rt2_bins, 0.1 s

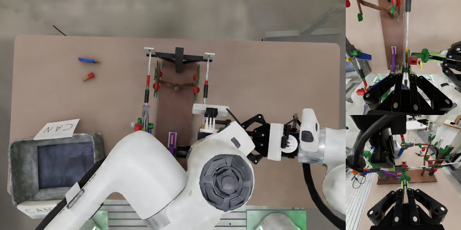R 412 -150 205, 10 87 -49, 100 -9 3, 10. L 373 -71 219, -1 -1 -100, -10 -99 1, 17. Camera 455 -8 852, 2 2 -100, -1 -100 -2

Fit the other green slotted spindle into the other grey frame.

0 129 129 128 127 128 128 255 128 128 128 128 127 128 255
